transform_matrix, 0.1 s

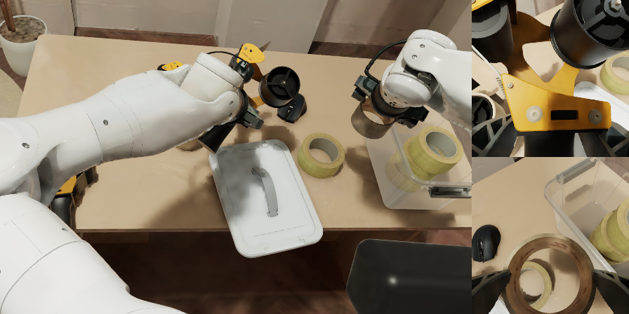R 570 -215 232, 45 -24 -86, -50 -87 -2, 83. L 553 91 197, 57 -33 -76, -54 -84 -4, 46. Camera -33 203 853, 57 -14 -81, 0 -99 17
right matrix: 0.743 -0.498 0.447 0.570 -0.439 -0.867 -0.238 -0.215 0.506 -0.020 -0.862 0.232; gripper: 0.083
left matrix: 0.623 -0.541 0.565 0.553 -0.432 -0.840 -0.327 0.091 0.652 -0.041 -0.757 0.197; gripper: 0.046

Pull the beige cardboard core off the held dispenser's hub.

right matrix: 0.757 -0.468 0.456 0.576 -0.412 -0.884 -0.222 -0.194 0.506 -0.020 -0.862 0.212; gripper: 0.041
left matrix: 0.623 -0.541 0.565 0.553 -0.432 -0.840 -0.327 0.091 0.652 -0.040 -0.758 0.197; gripper: 0.001
